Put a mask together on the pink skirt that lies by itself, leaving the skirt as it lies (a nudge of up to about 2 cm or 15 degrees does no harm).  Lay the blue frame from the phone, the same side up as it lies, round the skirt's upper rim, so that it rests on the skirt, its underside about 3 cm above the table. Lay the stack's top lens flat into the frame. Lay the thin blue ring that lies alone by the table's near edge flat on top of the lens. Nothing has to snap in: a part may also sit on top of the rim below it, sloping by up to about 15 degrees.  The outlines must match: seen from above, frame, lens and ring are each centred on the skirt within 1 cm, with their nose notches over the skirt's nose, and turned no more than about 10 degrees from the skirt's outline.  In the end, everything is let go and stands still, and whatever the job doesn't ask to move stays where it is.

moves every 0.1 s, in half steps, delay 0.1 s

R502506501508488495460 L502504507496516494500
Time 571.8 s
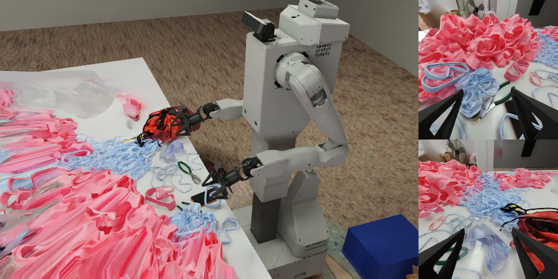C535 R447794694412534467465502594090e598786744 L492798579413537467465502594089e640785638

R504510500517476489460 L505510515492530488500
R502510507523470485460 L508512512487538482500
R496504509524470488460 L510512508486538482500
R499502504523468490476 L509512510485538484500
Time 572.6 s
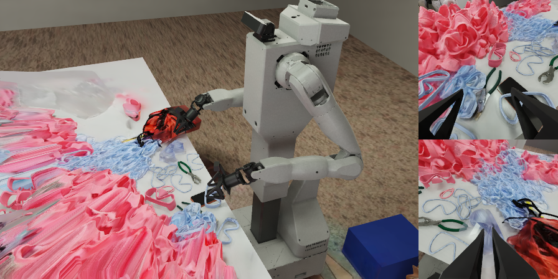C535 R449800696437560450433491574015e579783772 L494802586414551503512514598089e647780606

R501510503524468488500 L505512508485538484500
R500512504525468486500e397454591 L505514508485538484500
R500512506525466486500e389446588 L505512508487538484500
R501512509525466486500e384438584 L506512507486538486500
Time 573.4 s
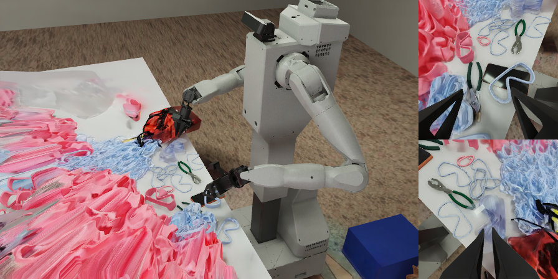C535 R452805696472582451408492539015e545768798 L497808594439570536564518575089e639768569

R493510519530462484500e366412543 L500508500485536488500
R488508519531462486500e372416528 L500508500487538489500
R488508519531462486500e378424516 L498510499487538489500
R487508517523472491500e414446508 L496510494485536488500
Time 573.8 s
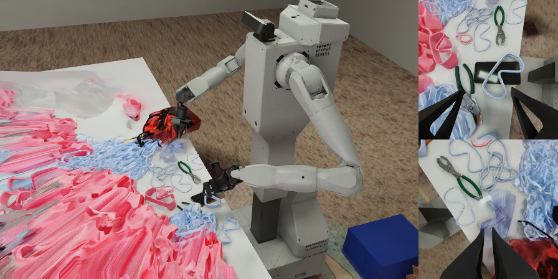C535 R454808697490591459402498519015e527757804 L498811597457578545583515553089e629762556

R486508514515482495500e443464504 L495508496485536488500
R482506513509492499500e471480502 L496508499487536489500
R485504507 L494508498487536489500
R497510501 L495510496487536489500
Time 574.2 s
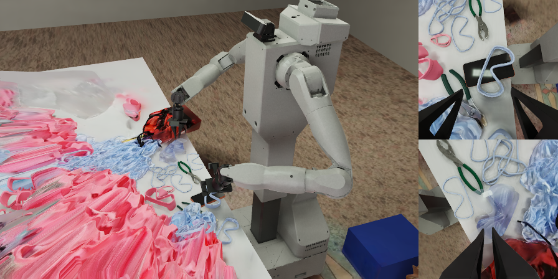C535 R452809698497594466400500509015e517752804 L500815598478585548596508528089e618760550

R503514499 L493510497487536489500
R503514499 L491512496491526495500
R503510499 L490510503496514499500
R503506499 L499514504496508499500
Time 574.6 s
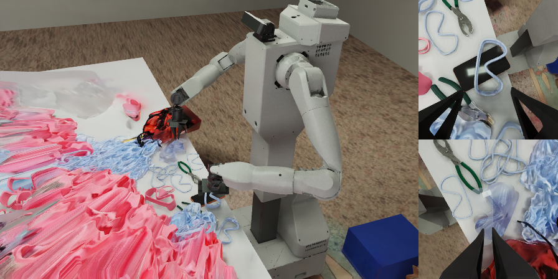C535 R451811698497594466400500510015e518752804 L499817598494589545600503507089e608761548

R503506499 L505518504497508497500
R503508499 L503516508499508497500
R503508499 L500514504497508497500
R503506499 L499510502496506499500
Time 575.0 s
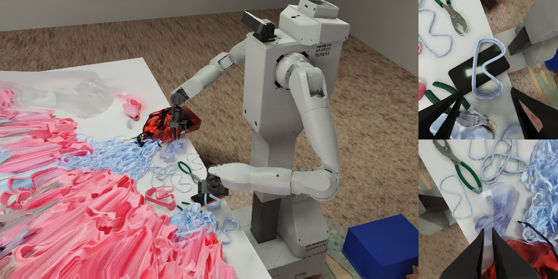C535 R452811698497594466400500510015e518752803 L500820599499590544600500502089e606762549

R502504501 L499504502
hold
hold
hold
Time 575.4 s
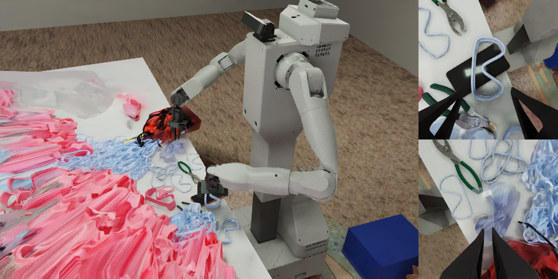C535 R452812698497594466400500509015e518753803 L500821600500590543600500500089e605762549

hold
R506508502
R509514504499498502500
R509518504
R506518502
R500514500
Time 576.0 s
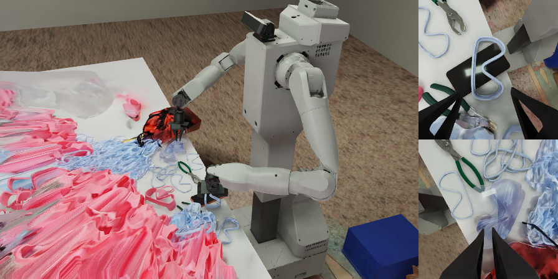C535 R453815699497594466400500508015e519753804 L500821600500590543600500500089e605762549

R499512497
R499512497
R501512498
R501506498
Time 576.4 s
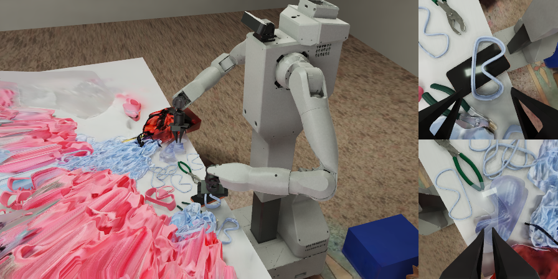C535 R453817699497594466400499508015e520754803 L500821600500590543600500500089e605762549

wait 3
R497504501
R496506505
R491504507
R487504512
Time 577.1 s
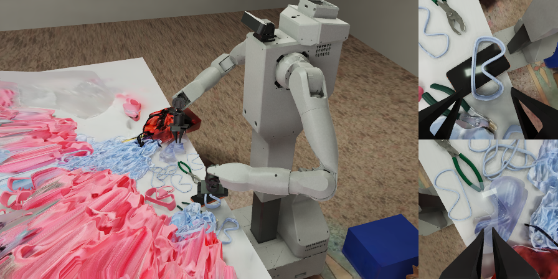C535 R453818699497594465400500508015e520754803 L500821600500590543600500500089e605762549

R481504516
R480504520
R479504522
R479504522
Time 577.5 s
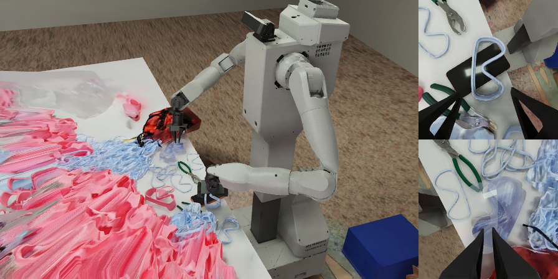C535 R451817699498593464400500507016e519754803 L500821600500590543600500500089e605762549

R481504521
R481504523
R484504520
R490504515
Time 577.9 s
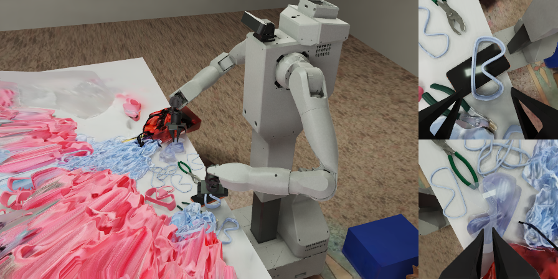C535 R449817701497593464400500507016e519753804 L500821600500590543600500500089e605762549

R493504512
R494504511
R496504511
R496504511
R496504511
R496504511
R496504511
R496504509
R497504507
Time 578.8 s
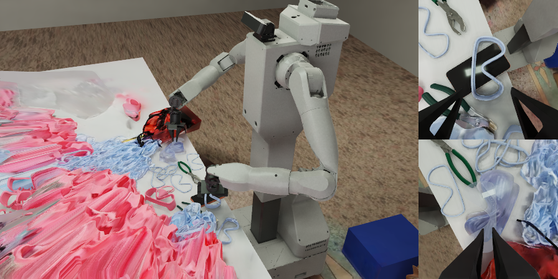C535 R448818702497593464400499507016e519752804 L500821600500590543600500500089e605762549

R499504504
R499502504
R499502504
R499502502
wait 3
R499502504
hold
hold
R500482500
R500462500
R506456502498500499529
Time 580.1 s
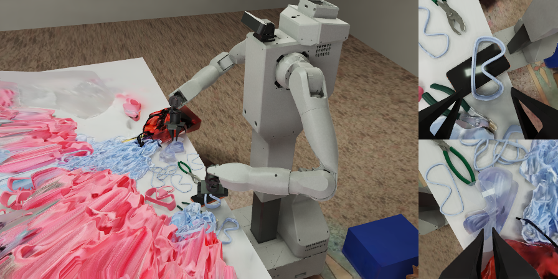C535 R448817704496594466400499509016e519752805 L500821600500590543600500500089e605762549

R513456499494496500529
R522474504496498499540
R528488504497498497540
R528492500495498496531
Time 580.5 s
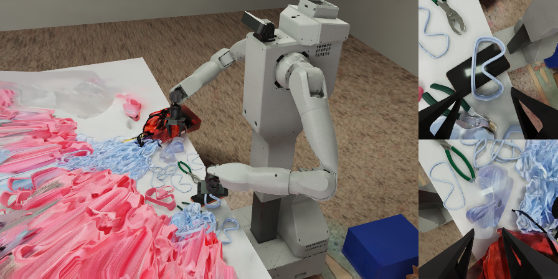C535 R449813707495594467400498510062e519748808 L500821600500590543600500500089e605762549

R522488498494498498513
R518486498
R514494492
R509500486
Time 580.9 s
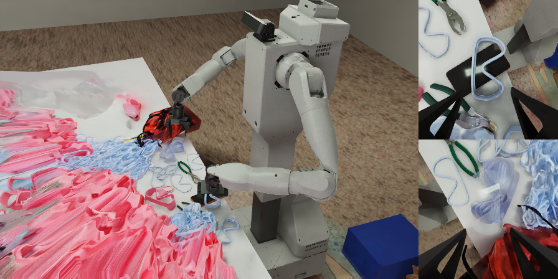C535 R452813710496595468401499511083e522746810 L500821600500590543600500500089e605762549

R506500485496496499500e492496499
R506496483e492496499
R506490483494496498500
R495480485494498500500
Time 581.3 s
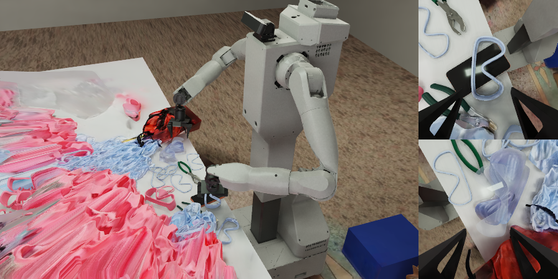C535 R454816710498595469400501510083e522746810 L500821600500590543600500500089e605762549

R499482487494498500500
R503486486494498500500
R504486484494498500500
R504486484494498500500
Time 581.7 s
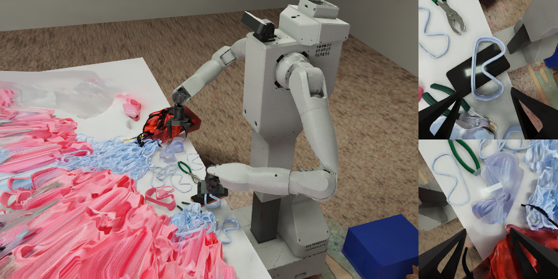C535 R452815710496595468401499510083e521746810 L500821600500590543600500500089e605762549

R504486484494496498500
R504488484494496498500
R504486484494496500500
R506488485
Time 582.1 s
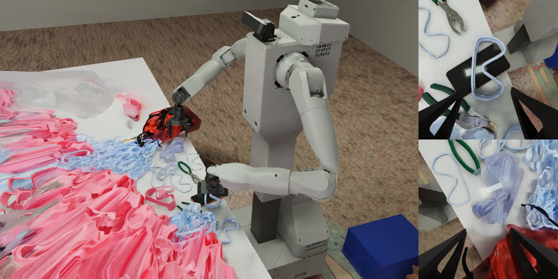C535 R452815710497595468401500510083e521746810 L500821600500590543600500500089e604762549

R506488483
R504486484
R503494482492496499500 L498512499501508498500
R503504480490496498500 L498524499503516499500
R501500481492496499500 L496520499500512500500
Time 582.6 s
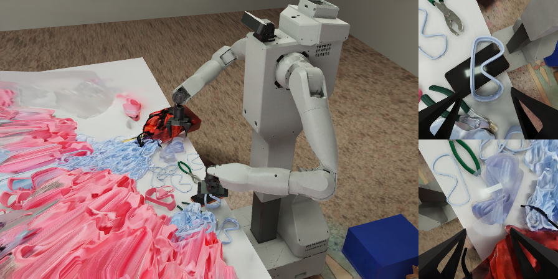C535 R452815710496594467400499509083e521746810 L501823599502590543600500496089e604762549

R505498481492498499500 L495514502
R507498481494498500500 L499514504
R506500483494498498500 L498516506
R505498482494496498500 L499518504
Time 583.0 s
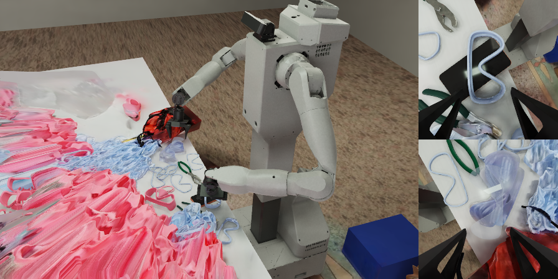C535 R452818709496594466400499510083e522747810 L500826599504591542600500492089e603763550

R504498484494496500500 L499516504
R505498482494498500500 L499516504
R506498483494498498500 L499516504
R505492482494498498500e492496499 L500510504
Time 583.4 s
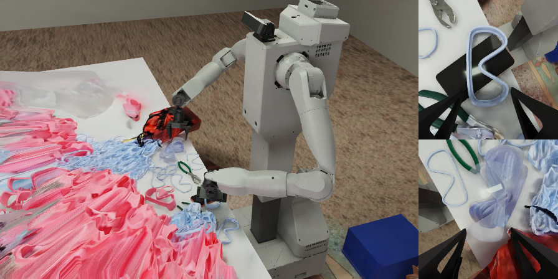C535 R452820710497594466400500509083e522747809 L500829599503591542600500492089e602764551

R504490484494496500500e491494501 L500504504
R504486484494496500500 L500502504
R499484485
R501486485
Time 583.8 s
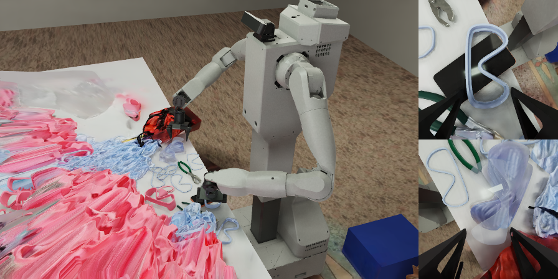C535 R453821709497594466400500509083e522747810 L500830599503591542600500492089e602764551

R501486485
R501486485
R501486485
R502486484
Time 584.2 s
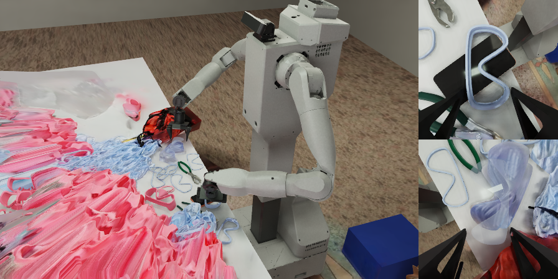C535 R453821709497594466400500509083e522747810 L500830599503590543600500492089e602765551

R501488487
R502492490
R503494493
R503494493
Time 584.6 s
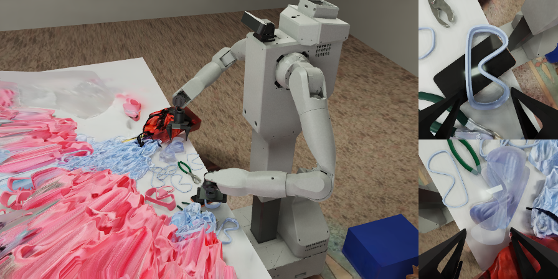C535 R453820709497594465400500509083e522747809 L500830599503590543600500492089e602765551

R502494494
R502496494
R502496494
R502496494
R501496496
R501496496
R501496496
R501496496
R501498496
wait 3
R501498498500500500495 L500500500500500500495
R501498498500500500495 L500500500500500500495
R501498498500500500495 L500500500500500500495
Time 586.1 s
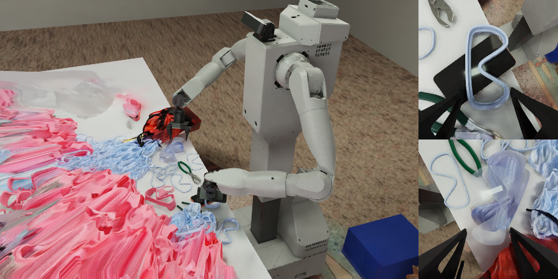C535 R453820708497593464400500508080e522747809 L500830599503590543600500492086e602765551

R501498498500500500495 L500500500500500500495
R500500500500500500495 L500498500500498500495
R500500500500500500495 L500500500500500500495
R502500501501500498495 L500500500500500500495
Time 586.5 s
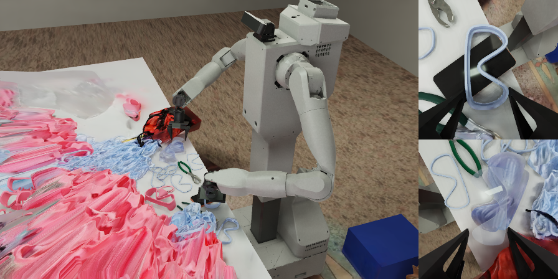C535 R453819708497593464400500508073e522747809 L500830600503590543600500492078e602765551

R500500500501500498495 L499498497500500500495
L498498499500500500495
L500498500500500500495
R504504501 L500498500500500500507
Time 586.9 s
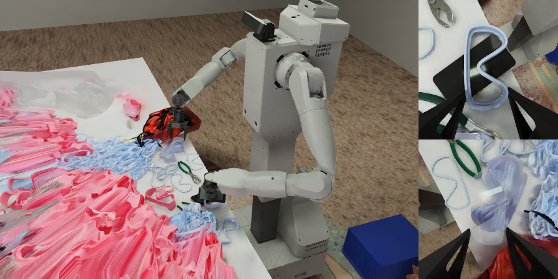C535 R452818707497593464400500508068e521747809 L500830600503590543600500492077e602765551

R504504501
R502502501500500500495
R501502503500500500495
R501502503500500500495
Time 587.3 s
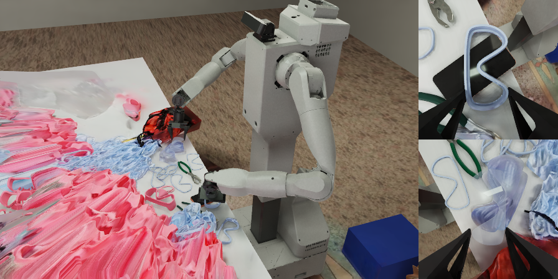C535 R452818707497593464400500508064e521747809 L500830600503590543600500492077e602765551

R499502502500502500495
R500502500500502500495
R500500500500500500495
R500500500500500500495
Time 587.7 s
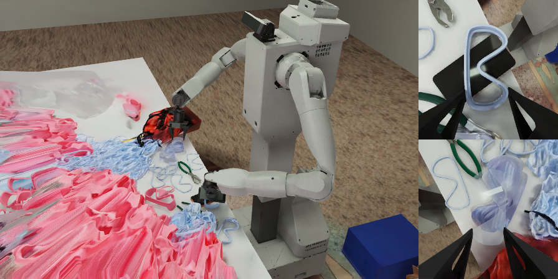C535 R452818707497593463400500508058e521747809 L500830600503590543600500492077e602765551

R499500502500500500495
R499502502500500500495
R499498502500500500507 L500496500
R500494500 L500494500
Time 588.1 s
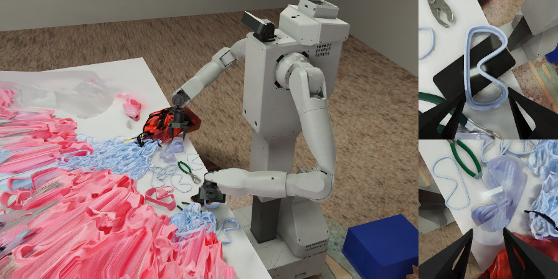C535 R452818707497593463400500508057e521747809 L500830600503590543600500492077e602765551

R498466499 L500468500
R497440501 L500440500
R496452505 L498452499
R495482507 L497480492
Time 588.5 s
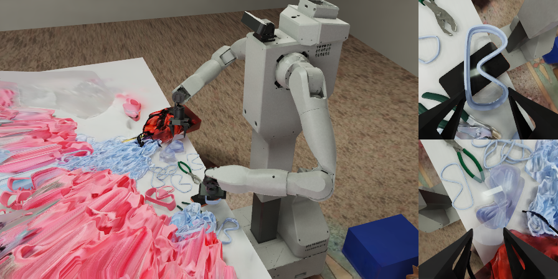C535 R453812707498593463400501508057e521745811 L500824601504590543600500492077e603764550

R501502503 L500500496
R503504499 L503504497
R502504501 L503502499
hold
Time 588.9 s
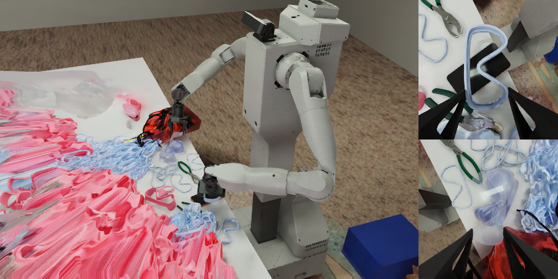C535 R452810707497593463400500507057e520743811 L499822600503590543600501492077e602763549

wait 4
R496498481500494500500 L488480498501482498500
R493496463500488500500 L475456499501468498500
R486492447499482502500 L458446499499462502500
R474482445498482506500 L449450500500462504500
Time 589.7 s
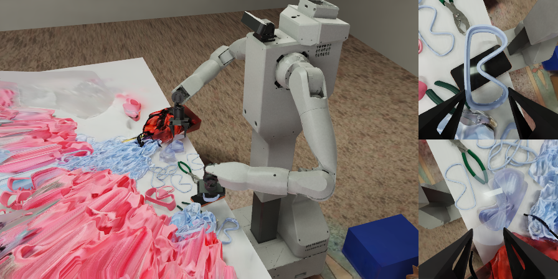C535 R454812704502594465400503502057e517745809 L497818599499591543600498507077e603763550

R471482446498482506500 L442466501501462503500
R478488445497482501500 L434478505502462501500
R481490443497480501500 L431488506502462501500
R479488443497480503500 L425490501501460503500
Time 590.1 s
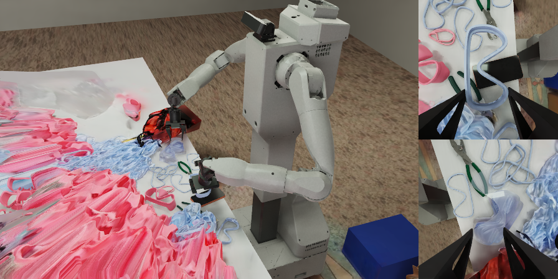C535 R451811694506593465401502489057e510749801 L487812599488591540594498534077e599766552

R478486445497480503500 L426492498500462504500
R480486445499482502500 L427492500501462503500
R482488446499482502500 L428492503501462503500
R481488443497480503500 L426492502501462503500
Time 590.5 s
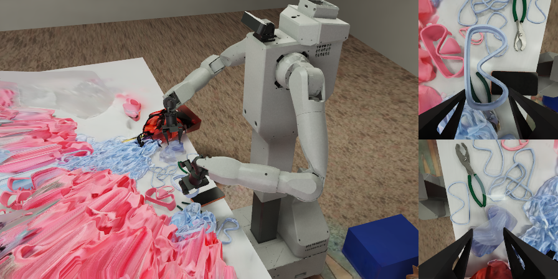C535 R449810685510593466403502476057e503753793 L474812598476591535581498559077e593772559

R481488443497480503500 L426492502501462503500
R484490447499482502500 L428492503502462501500e446586653
R488490463499488502500 L452492507501476503500e460580645
R489490468497490501500 L455498511504474501500e456580672
